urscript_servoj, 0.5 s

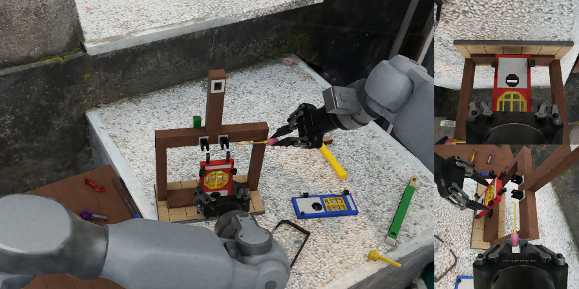R joints -124 -57 69 58 61 17 -54, 699 -212 204, 37 53 -76, 86 11 50, 14. L joints 153 89 -98 -85 59 20 84, 651 -90 121, 91 11 -39, -12 99 0, 70. Camera 2 3 869, 71 -10 -69, -7 -100 7
servoj([-2.1596, -0.9962, 1.2127, 1.0206, 1.0683, 0.2880, -0.9416]) # right
rq_move(221) # right
servoj([2.6738, 1.5536, -1.7152, -1.4911, 1.0319, 0.3427, 1.4664]) # left
rq_move(80) # left

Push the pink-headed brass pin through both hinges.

servoj([-2.1597, -0.9962, 1.2127, 1.0206, 1.0683, 0.2909, -0.9395]) # right
rq_move(255) # right
servoj([2.6626, 1.5542, -1.6957, -1.4755, 1.0035, 0.3563, 1.4339]) # left
rq_move(184) # left
